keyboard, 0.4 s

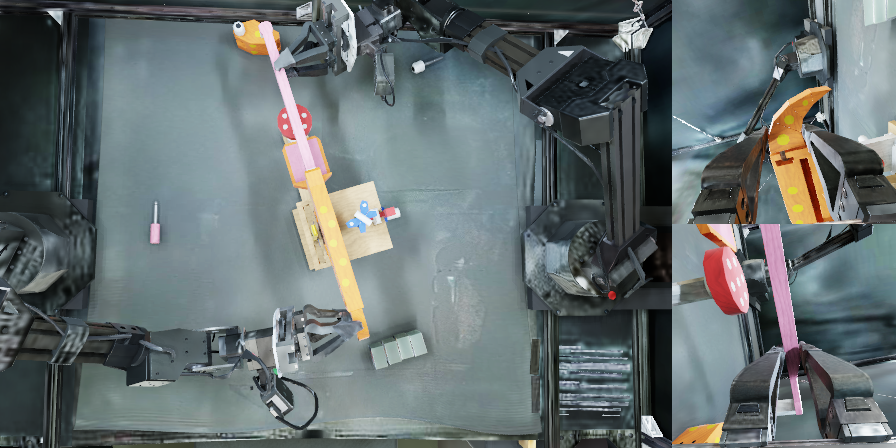R -38 680 264, -84 -2 -55, -7 -99 14, 13. L 64 667 -103, 99 1 14, -4 98 21, 32. Camera 846, 6 100 5, 100 -6 0

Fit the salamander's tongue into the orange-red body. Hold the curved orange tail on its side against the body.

R> d4 s14 x13 L> x32
